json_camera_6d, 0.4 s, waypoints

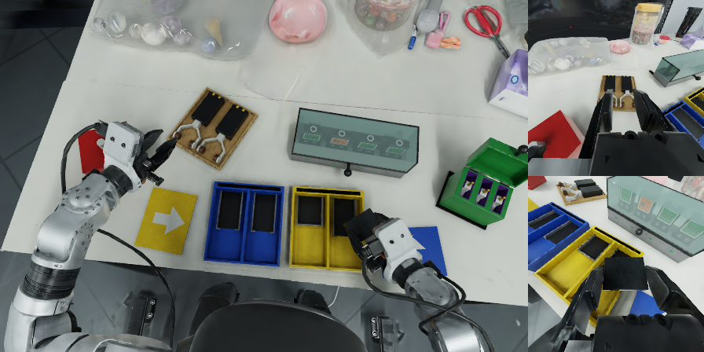R 184 91 634, -37 -53 76, 87 -49 8, 56. L -172 -66 604, 48 -64 61, 86 47 -19, 27. Camera 692, 0 -35 -94
{"right": {"position": [0.184, 0.091, 0.634], "rotation": [-0.329, -0.695, -0.640, 0.869, -0.488, 0.083], "gripper": 0.056}, "left": {"position": [-0.172, -0.066, 0.604], "rotation": [0.164, -0.613, -0.773, 0.864, 0.468, -0.188], "gripper": 0.027}}

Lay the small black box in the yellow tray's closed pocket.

{"right": {"position": [0.141, 0.071, 0.640], "rotation": [-0.528, -0.472, -0.706, 0.542, -0.827, 0.147], "gripper": 0.045}, "left": {"position": [-0.172, -0.066, 0.604], "rotation": [0.165, -0.614, -0.772, 0.864, 0.468, -0.187], "gripper": 0.028}}
